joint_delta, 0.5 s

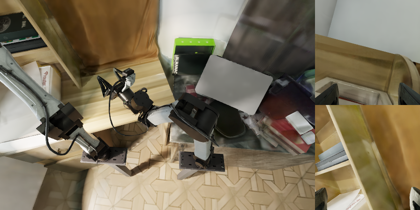R joints 62 105 48 77 12 19, 262 195 279, 61 72 33, 78 -50 -36, 83. L joints 53 92 130 -10 23 -28, 284 501 687, 80 42 43, 34 -90 26, 59. Camera -153 -23 848, 46 2 -89, 6 -100 1

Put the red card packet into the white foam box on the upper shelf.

R500500500500500500501 L511481486494509485501
